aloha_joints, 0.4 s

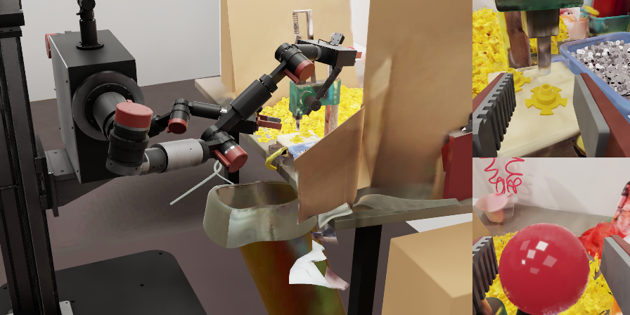R joints 166 -116 -72 -56 -4 53 -21, 768 -47 331, 90 38 -21, 39 -92 -1, 52. L joints -89 -110 139 -106 45 44 -26, 591 50 103, 91 -37 -19, -38 -93 0, 32. Torso joints 367. Base. Camera -213 -1599 876, 34 83 -44, 93 -38 0
[-1.547, -1.912, 2.420, -1.842, 0.789, 0.771, -0.453, 0.46, 2.889, -2.028, -1.261, -0.969, -0.068, 0.928, -0.359, 0.74, 0.367, 0.000, 0.000, 0.000]

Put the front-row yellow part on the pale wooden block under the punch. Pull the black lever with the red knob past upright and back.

[-1.547, -1.912, 2.420, -1.842, 0.789, 0.771, -0.453, 0.48, 2.882, -2.028, -1.261, -0.992, -0.068, 0.940, -0.361, 0.94, 0.367, 0.000, 0.000, 0.001]
